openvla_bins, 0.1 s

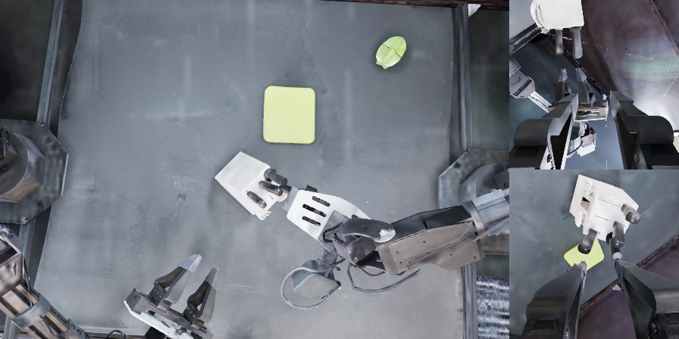R 78 47 786, -39 -20 90, -81 -39 -43, 27. L -77 153 764, 60 -79 10, -64 -55 -54, 34. Camera 973, 1 -20 -98

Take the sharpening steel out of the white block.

128 127 129 129 128 127 107 128 129 128 129 129 128 131
